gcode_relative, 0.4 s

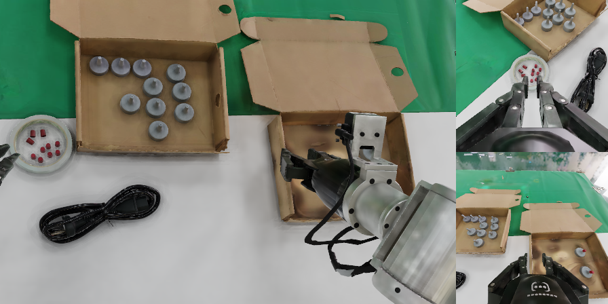R 368 -143 89, 51 -3 -86, -6 -100 0, 39. L 376 297 107, 49 -51 -71, -72 -69 0, 12. Camera 141 210 865, 28 -28 -92, -11 -96 26

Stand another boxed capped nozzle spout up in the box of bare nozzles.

T1 G91 G1 X-39.6 Y-101.9 Z-2.4 A0.2 B-0.2 C-6.7 S39.1
T2 G91 G1 X-0.4 Y-1.4 Z-0.7 A0.1 B0.0 C-0.2 S11.2
